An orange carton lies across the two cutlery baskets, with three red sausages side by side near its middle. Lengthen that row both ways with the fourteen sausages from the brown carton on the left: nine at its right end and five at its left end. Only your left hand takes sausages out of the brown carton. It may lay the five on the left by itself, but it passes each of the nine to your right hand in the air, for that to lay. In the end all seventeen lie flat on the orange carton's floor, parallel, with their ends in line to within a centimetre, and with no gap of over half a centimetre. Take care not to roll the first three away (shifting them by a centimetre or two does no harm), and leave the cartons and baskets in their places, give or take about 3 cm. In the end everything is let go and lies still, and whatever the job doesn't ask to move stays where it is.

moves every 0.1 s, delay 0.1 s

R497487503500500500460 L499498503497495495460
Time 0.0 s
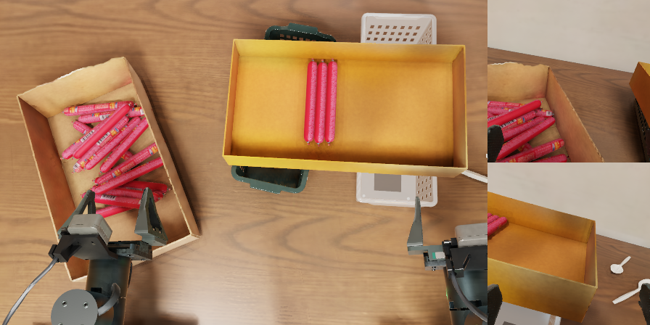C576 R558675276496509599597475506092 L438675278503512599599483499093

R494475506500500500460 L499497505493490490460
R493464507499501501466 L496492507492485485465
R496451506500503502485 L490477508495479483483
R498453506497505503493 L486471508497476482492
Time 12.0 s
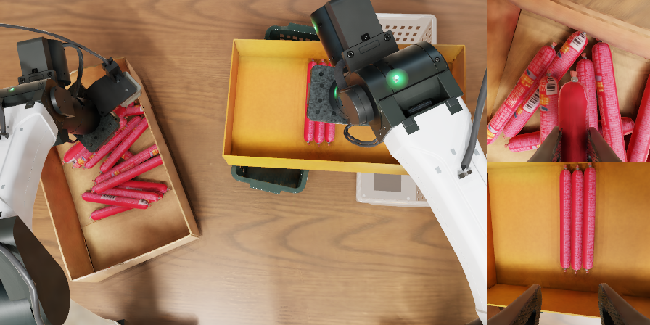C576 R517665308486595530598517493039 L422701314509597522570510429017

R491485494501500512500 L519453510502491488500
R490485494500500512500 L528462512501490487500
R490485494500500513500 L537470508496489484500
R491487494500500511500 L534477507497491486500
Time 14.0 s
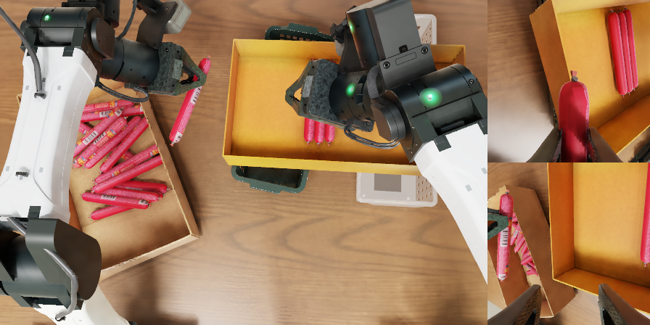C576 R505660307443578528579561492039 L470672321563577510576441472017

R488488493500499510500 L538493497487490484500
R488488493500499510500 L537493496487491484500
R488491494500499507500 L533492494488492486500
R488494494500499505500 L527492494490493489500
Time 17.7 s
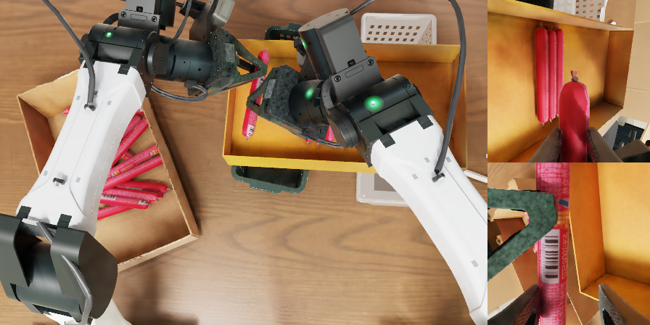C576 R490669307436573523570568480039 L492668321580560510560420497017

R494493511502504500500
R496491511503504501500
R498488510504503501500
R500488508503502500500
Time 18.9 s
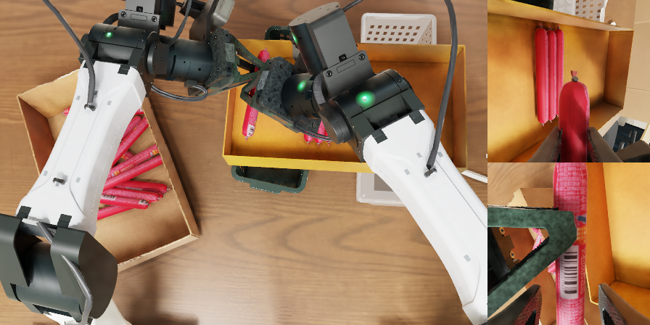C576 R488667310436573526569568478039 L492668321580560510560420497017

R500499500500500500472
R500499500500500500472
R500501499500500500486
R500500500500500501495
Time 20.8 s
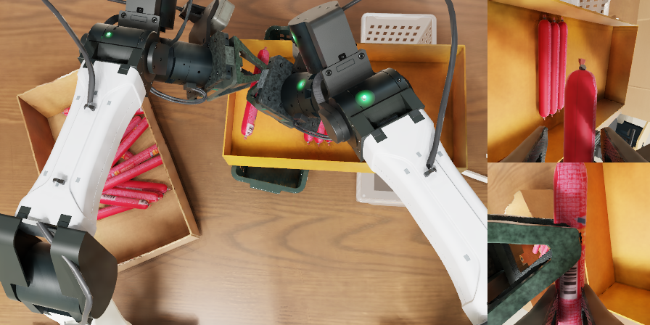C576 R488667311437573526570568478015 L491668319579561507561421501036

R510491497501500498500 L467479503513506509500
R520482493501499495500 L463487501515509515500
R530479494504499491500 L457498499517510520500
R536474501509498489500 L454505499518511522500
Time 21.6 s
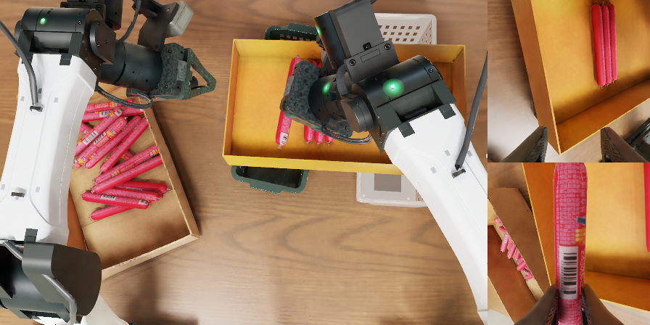C576 R502667307451584522582553477015 L470666315560579509579443478036

R546492507511497484500 L451514484513511526500
R547493506511497483500 L451514487513511526500
R547495504510497483500 L450514487513511526500
R547498502509496482500 L449513487513511526500
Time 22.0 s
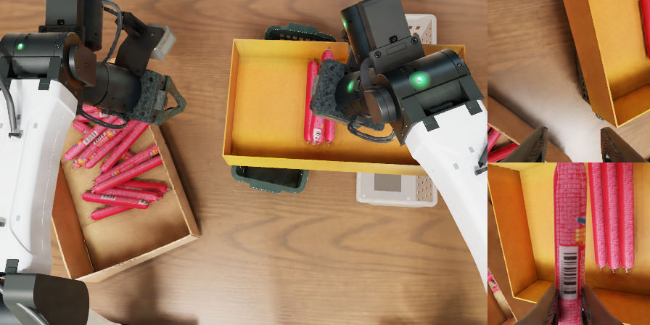C576 R514668309464589527589541483015 L457670310543589513586464463036

R549502499507497481500 L449513486512511526500
R550505498505497480500 L450512486511510526500
R549507498505497480500 L450513485510510526500
R548508499505497480500 L450513485510510526500
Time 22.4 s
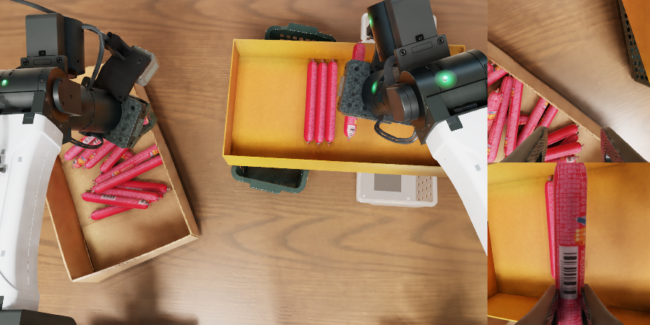C576 R526670311478592532596526488015 L445675306525594522586489451036

R532507501505498483500 L451512485509510526500
R516505504505498486500 L455510486508509524500
R506504503504499489500 L462508487506507520500
R502505501502499492500 L468506489504506516500
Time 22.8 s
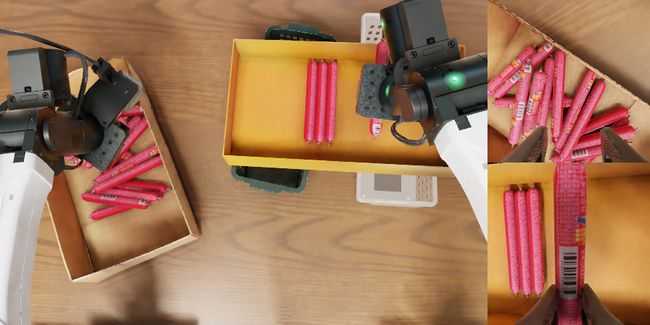C576 R534672312492593535599513490015 L433679302508595532581512443036

R499507500500499494500 L472505490503504513500
R499508500499500495500 L476504492502503511500
R499509501499500496500 L479503493502502510500
R499507502500500497500 L481502494502502508500
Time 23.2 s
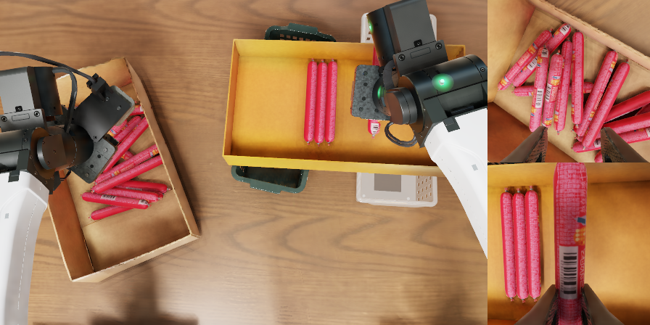C576 R533673313496593536599508491015 L427681300500594535577522440036

R499505502 L482502494502501508500
R499505501 L482502494502501507500
R498506501 L483502494501500507500
R499506501 L484502495501500506500
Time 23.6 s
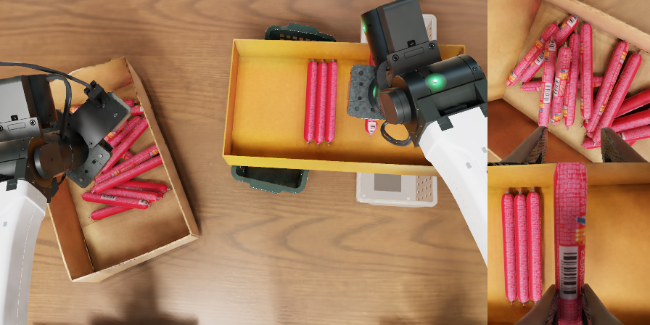C576 R533673313496593537599507492015 L424682299497593537574526438036

R500505501 L487501496501500505500
R501503501 L489500497501499504500
R501502500 L491499497501499504500
R501502500 L491499498501498504500
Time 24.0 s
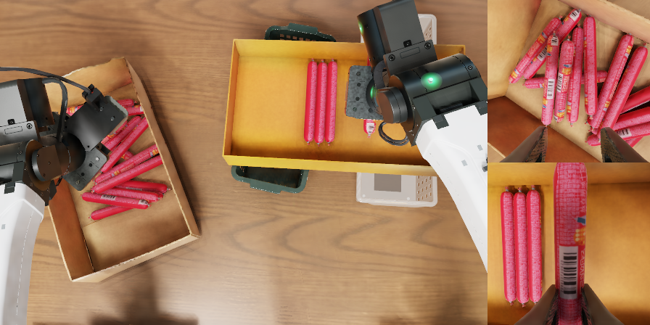C576 R532674314497593536599507492015 L422682299496593537573528438036

R501502500 L491499497501498504500
R501502500 L492499498500498503500
R500502500 L493499498
L495499499
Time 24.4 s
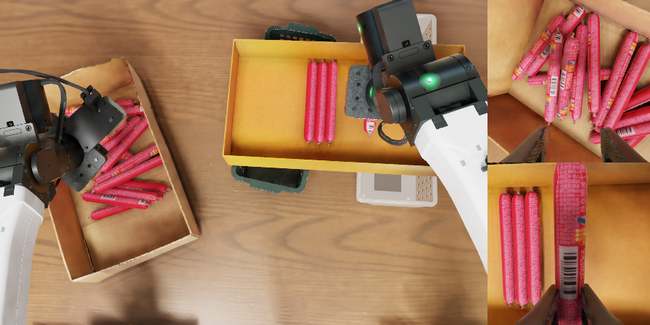C576 R532674314498593536599506492015 L421682298494592538573530438036

L497499499
hold
hold
hold
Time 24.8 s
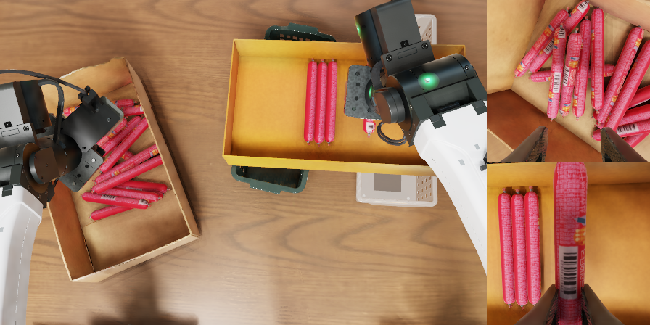C576 R532675314498593536599506491015 L420682298493592537573530439036

hold
R492512500498500498500 L500513501497499493493
R483523500496500498500 L500527501494497486494
R482534500493499497500 L502541502491496479500
R486538501492500497500 L506550503490496474500
R494535502493501497500 L509549504491497474500
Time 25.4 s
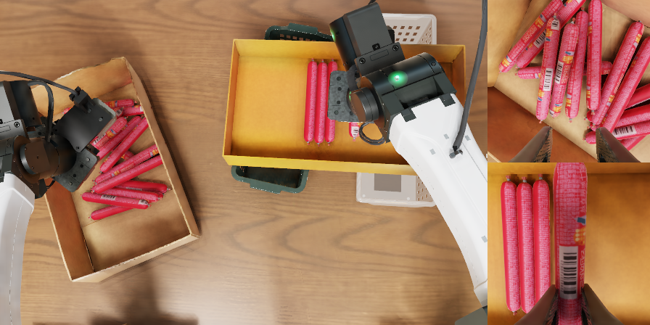C576 R527682314499595531600503493015 L417689298501595531579519441030

R498529503494501497500 L511543504493497475500
R500522502495501498500 L512537504495498478500
R500516502497501499500 L511530502495499483500
R499509502 L510525500495499488500
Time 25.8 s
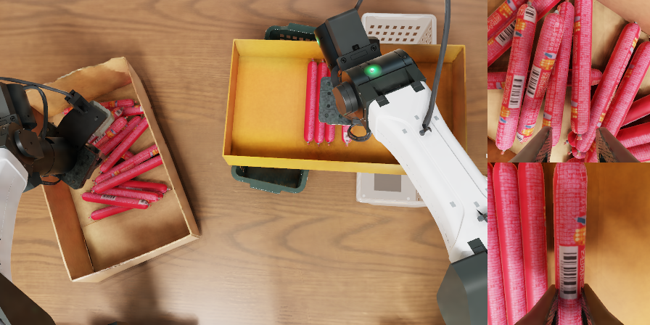C576 R526693314502597524600500492015 L417701298519595524583498444030

R499506502499500500500 L509522500496500491500
R500505500 L507516500497500493500
R500506499 L507516499496500494500
R499504500 L507517498496500494500
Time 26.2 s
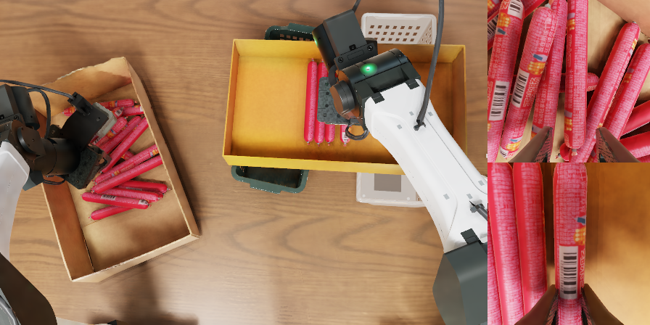C576 R526695315503597523600499492015 L418705298524595521583492445030

R499504500 L506518497496500494500
R499505499499500499500 L506518497496500494500
R500507499 L506518497495500495500
R500506499 L506517497496500495500
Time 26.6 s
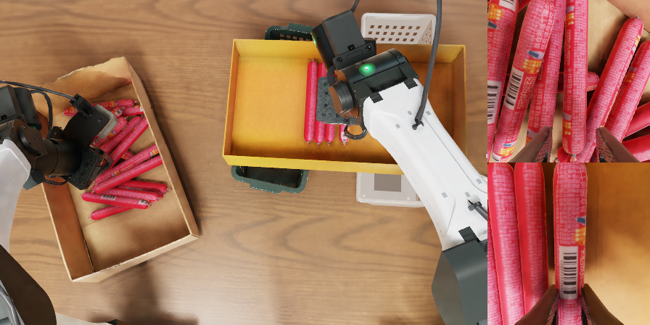C576 R525696315503597523600499492015 L418708298525595519583489445030

R501504499 L506514498497500495500
R501503499 L506511498497500496500
R501502499 L506510498497500496500
R501502499 L506510498498500496500
R501502499 L506510498498500496500
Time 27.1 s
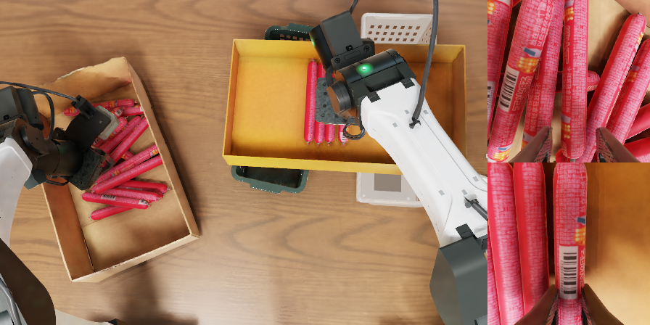C576 R525696316503597523600499492015 L418709298526595517583487445030

R501502499 L505508498498500496500
R501502499 L504505499499500497500
R501502499 L502502500
R501501499
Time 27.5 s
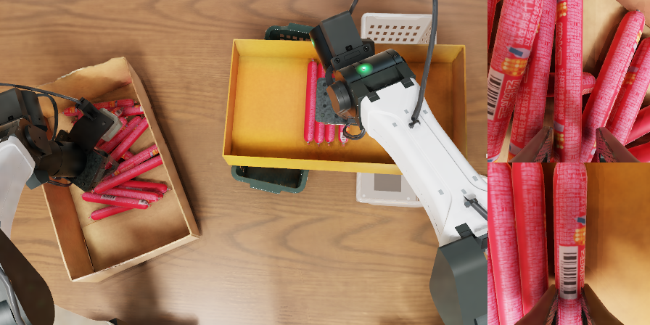C576 R525696316503597523600499492015 L420712297529595515582484445030

R501501499
hold
hold
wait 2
R500501499499500500514 L500501500500500500480
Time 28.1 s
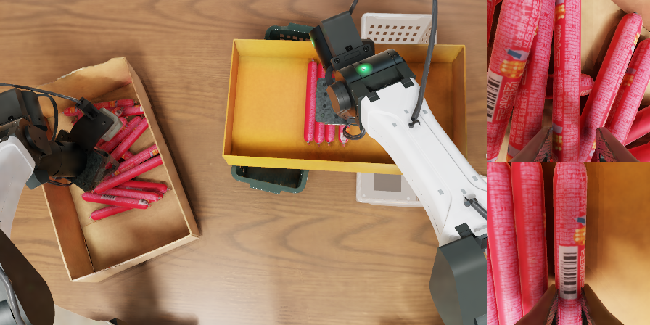C576 R525697316503597523600499492015 L420712297529594516582483445030

R500501499499500500505 L500500500500500500480
L500500500499500500491
L500500499499500500495
L500500500500500500495
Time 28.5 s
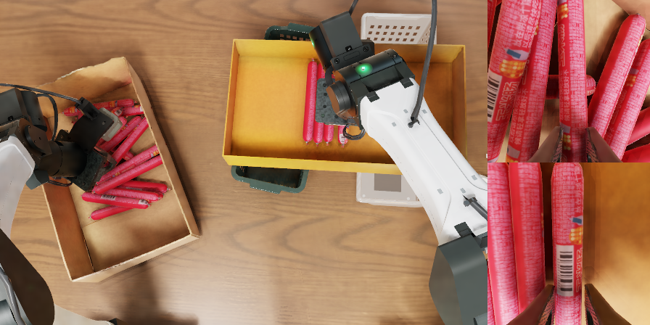C576 R525697315503597523600498492021 L420712297529594516582484445017

L500500500500500500494
L500500500499500500504
hold
hold
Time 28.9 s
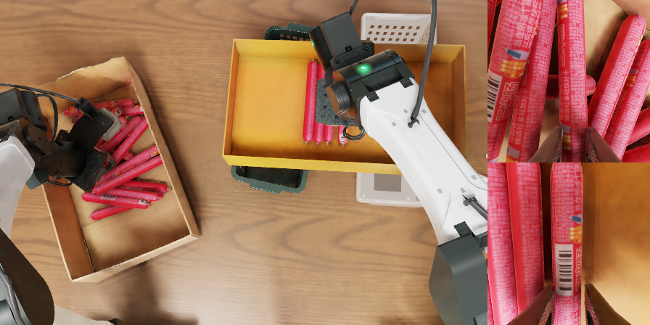C576 R526697315504597522600498492020 L420712297530594516582483446017

R499491501502500501500 L499485501504500502500
R499484501504500502500 L499470502507500504500
R499483502504500502500 L499468502507500504500
R499472501507500503500 L497449503509500505500
R499460501509500504500 L497436504508500504500
R498447499509500507500 L501425510508498500500
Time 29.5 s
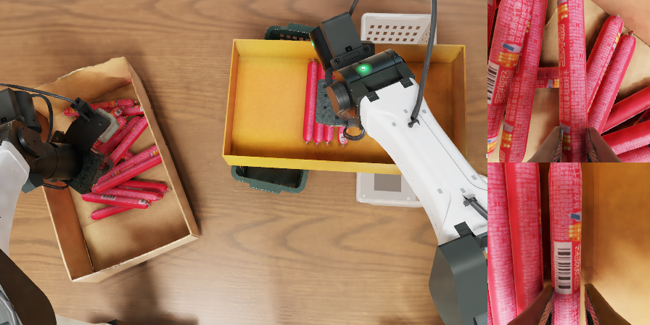C576 R526696315504597522600498492020 L421705295530594515582483446017

R498440499508500510500 L505421516510495497500
R493442502507499515500 L519436515508491491500
R489446503507499518500 L532450513507489487500
R492455502506499517500 L535461511505489487500
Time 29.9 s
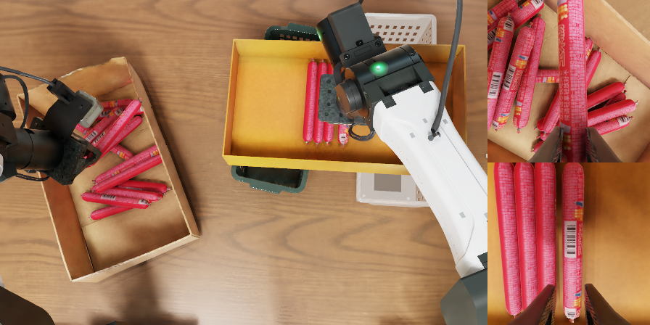C576 R524685313497597524600505492020 L423687296533593518584480450016

R489457501505499518500 L542465509504489485500
R485457500505499519500 L544466509504488485500
R484457500505499519500 L542468508504489485500
R482457499505499519500 L545471505503489484500
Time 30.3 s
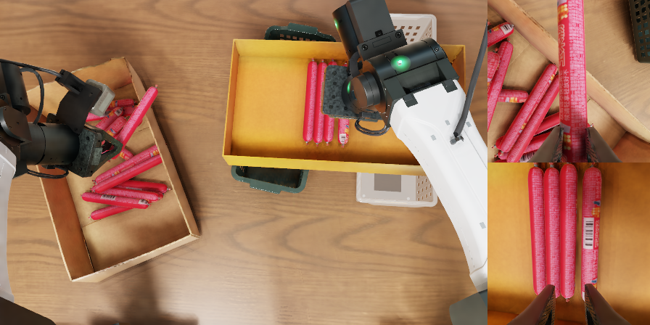C576 R522680313484596524598519492020 L434681298544588521585467458016

R481456498505500520500 L547474504502488483500
R482459498505500519500 L545477500500489484500
R481458498505500519500 L545477499499488483500
R479457499506500520500 L546477499499487482500
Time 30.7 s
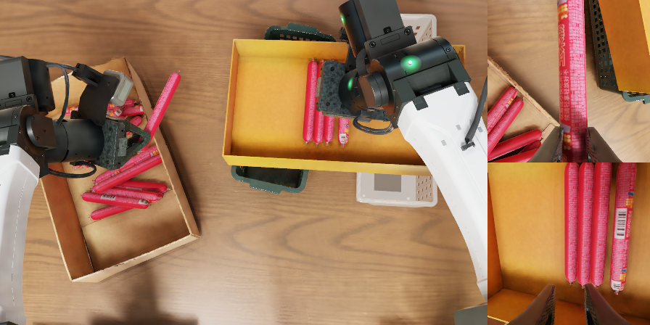C576 R516675311470593522594533492020 L447677300553581526583456467016

R479458500507500519500 L544478498499488483500
R478457499506500520500 L545478497497488482500
R478459497505500520500 L546479497497487481500
R479462496505500519500 L543481496496488482500
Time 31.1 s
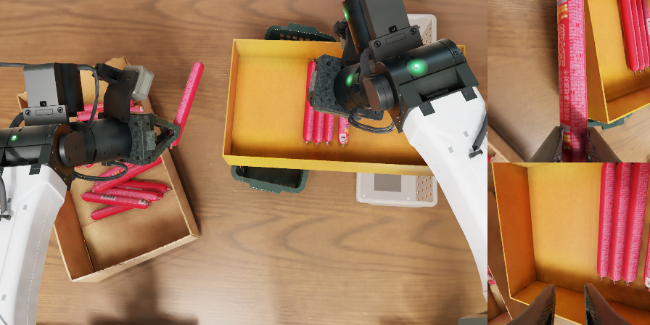C576 R510669312456587524588547491020 L460674301561573532579444475016

R478463494504500519500 L543482494495488482500
R478466491503499519500 L542482495495488482500
R479471490501499518500 L540483494495488483500
R486476490501499513500 L526485493495491488500
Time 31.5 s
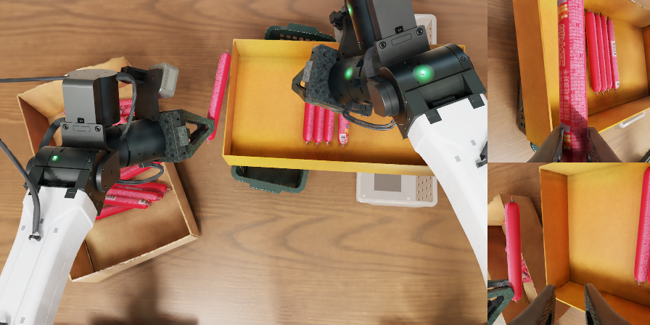C576 R505663313444578528579560491020 L474672302568563537572432483016

R486483491501499509500 L521487494495492490500
R484486493502498507500 L519487497498493492500
R484488494502498506500 L520487496499494494500
R486490495502498505500 L516487496499494495500
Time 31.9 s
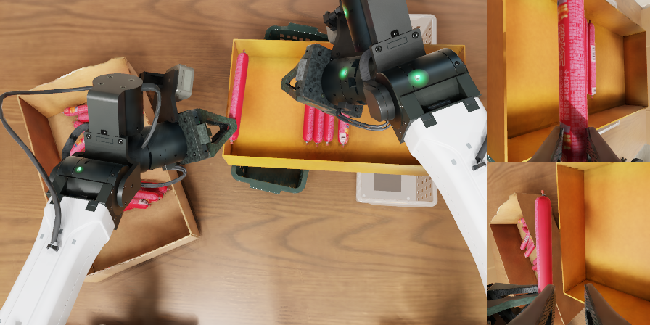C576 R501662313439574527575565490020 L481671301572558538565425492016

R488492497502499505500 L512487497501495496500
R489495497501499504500 L510487498502495496500
R490497496501499503500 L509488497502496497500
R490497497501498503500 L509487497502496497500
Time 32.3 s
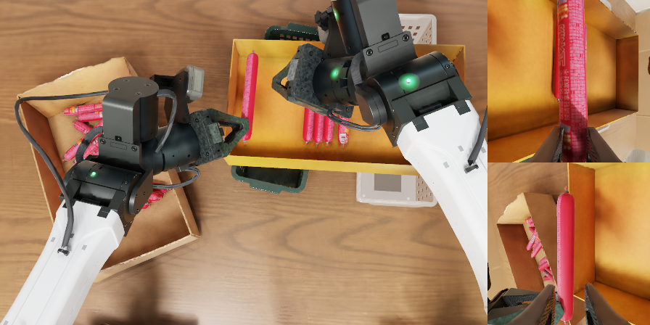C576 R498661313437573528573567490020 L486670301573556539563422496016

R491499498501498503500 L509487498502496497500
R492499499501498503500 L508487498503497497500
R494500498 L505488498503498498500
R495501497 L502489497503498499500
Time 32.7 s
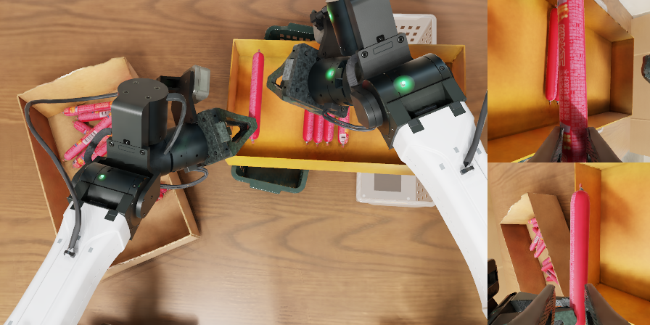C576 R496661313436572528573568491020 L488670301573555540561421498016

R495501497 L501489497504498500500
R495499497 L502489497504499500500
R495499498 L502488497504499500500
R496499498 L501489498504499499500
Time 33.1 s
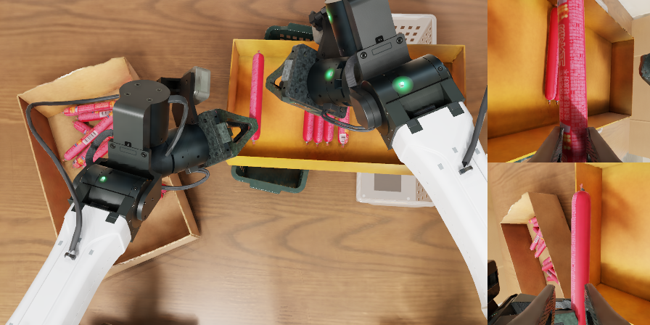C576 R496661313436571528572569491020 L488669301573555541561421499016

R497499498 L500493499
hold
hold
hold
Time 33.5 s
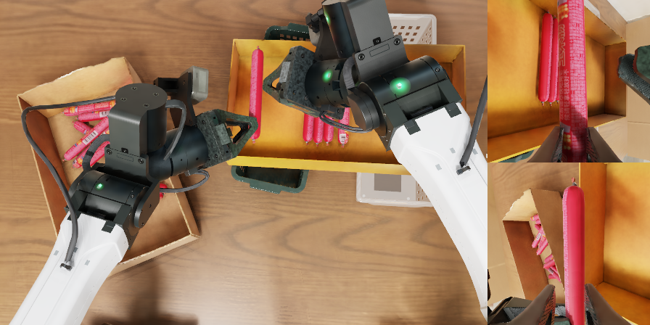C576 R495661312434571527571569492020 L489667301573553543560420497016

hold
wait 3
R496506502500500500514
R492511503500500500514
R491515502499500499507
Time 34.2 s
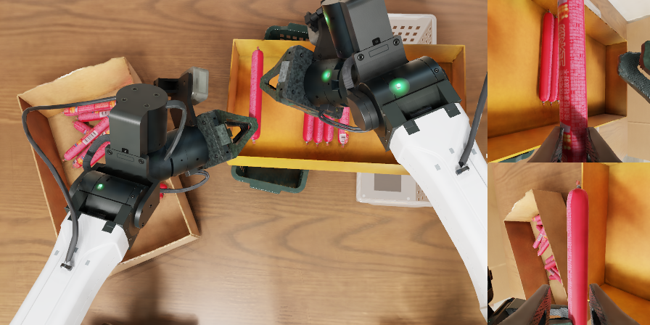C576 R494661313434570528571570493030 L489667300573553543560420497016

R494514501
R496514502
R497512504
R497513504
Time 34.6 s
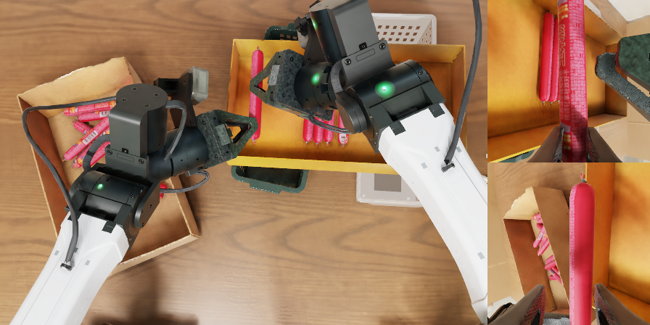C576 R491664313433569527571571494034 L489667301573553543560420497016

R497514504
R497514504500501498500
R498514504
R499512503
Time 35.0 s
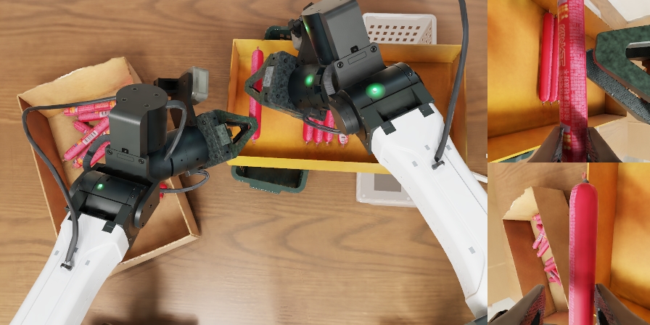C576 R489666313433569527570571495034 L489667301573553543560420497016

R501510503
R501507503
R502506503
R502506503
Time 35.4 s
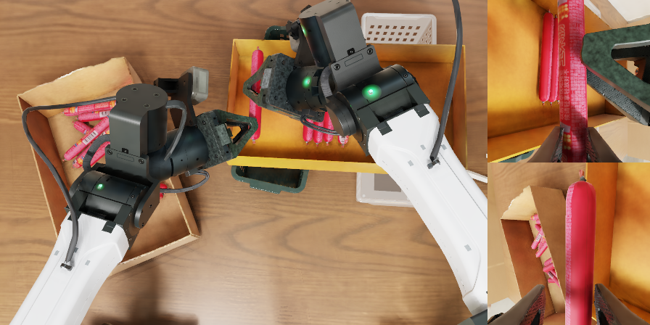C576 R489667313433569526570571495034 L489667301573553543560420497016

R502506503
R502506503
R501503502
R501502501
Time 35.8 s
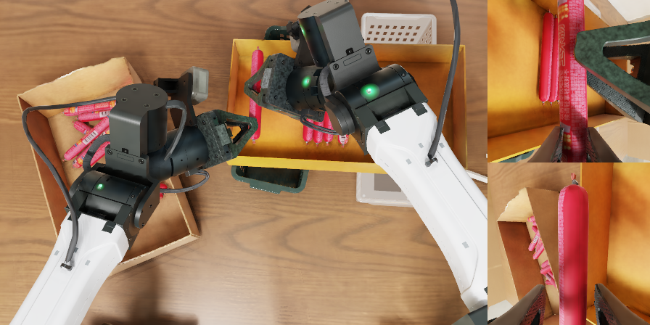C576 R489669314434570527571570494034 L489667301573553543560420497016

hold
hold
hold
R500500500500500500477
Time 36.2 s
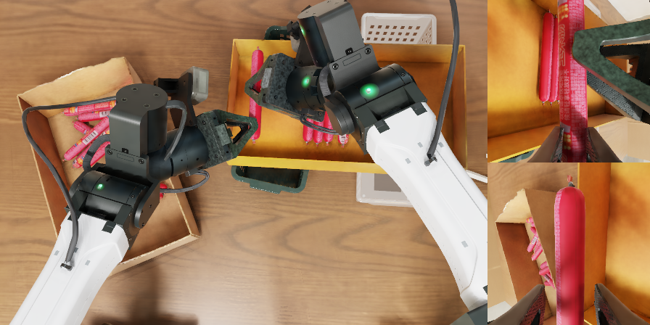C576 R489669314434570527572569493034 L489667301573553543560420497016

R500500500500500500477
R500500500500500500488
R500499500500500500495
R500499500500500500495
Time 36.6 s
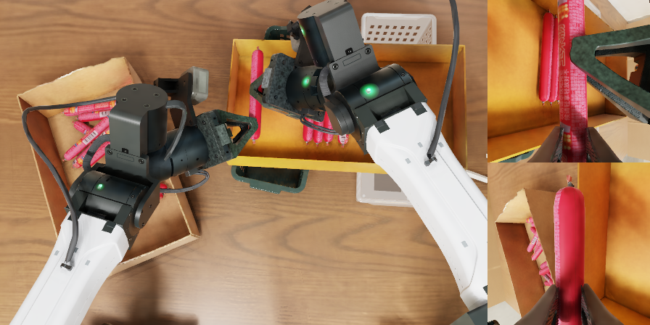C576 R489669314434570527572569493015 L489667301573553543560420497016

R500500500500500500495
R500499500500500500506
hold
hold
hold
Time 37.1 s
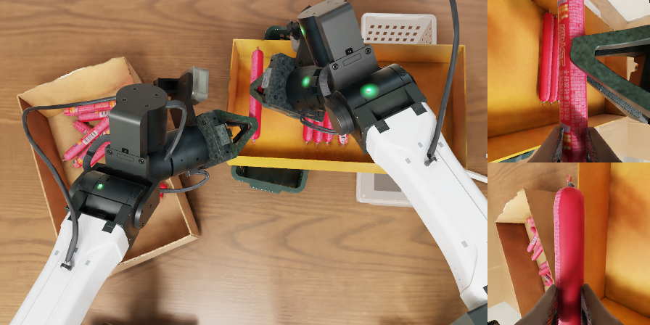C576 R489669314434570527572569493015 L489667301573553543560420497016

L500500500500500500521
L500500500500500500521
L500500500500500500512
hold
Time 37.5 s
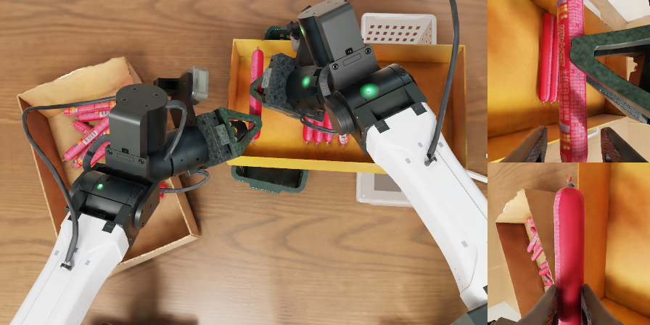C576 R489669314434570527572569493015 L489667301573553543560420497036

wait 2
L489493494500502503500
L477486487501504505500
L471476486504505505500
R511491497500500497500 L464473497511509508500
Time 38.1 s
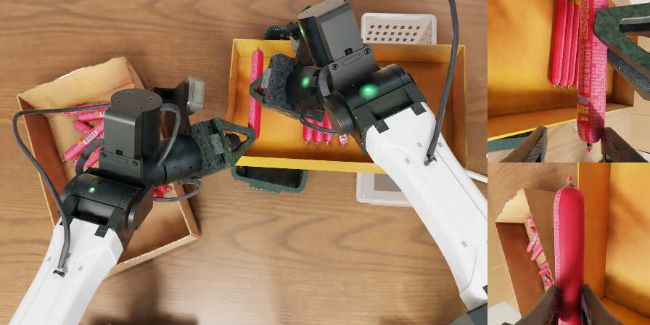C576 R489669314434571527572569493015 L485668296572558538563422502036

R523482494501500494500 L461479503513513512500
R523474496504500494500 L466486506513514512500
R530470504509500493500 L467495512514516513500
R538471505511500490500 L465503514512517515500
